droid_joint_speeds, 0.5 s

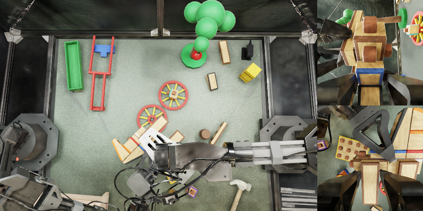R joints 3 15 -14 -1 84 -40, -23 -16 211, -1 8 -100, 70 72 5, 31. L joints -32 37 3 80 104 -35, -20 31 184, 97 -23 0, 2 9 -100, 31. Camera 14 -3 861, 15 1 -99, 1 -100 0

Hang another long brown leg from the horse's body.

[0.05, 0.05, -0.07, -0.09, 0.08, 0.02, 1.00, 0.00, 0.00, 0.00, 0.00, 0.00, 0.00, 1.00]
